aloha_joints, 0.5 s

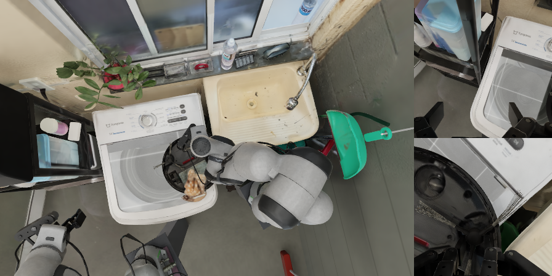R joints -8 3 29 -160 -25 166 19, 365 -170 67, 12 -4 -99, 43 -90 9, 28. L joints 5 -63 6 -163 1 125 8, 342 385 383, 43 -1 -90, -1 -100 0, 88. Camera 232 -130 1311, 12 -7 -99, -50 -87 0
[0.094, -1.093, 0.101, -2.839, 0.019, 2.180, 0.146, 1.00, -0.135, 0.045, 0.514, -2.791, -0.434, 2.904, 0.335, 0.32]

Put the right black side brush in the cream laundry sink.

[0.094, -1.093, 0.101, -2.839, 0.019, 2.180, 0.146, 1.00, -0.135, 0.038, 0.516, -2.794, -0.419, 2.903, 0.323, 0.00]
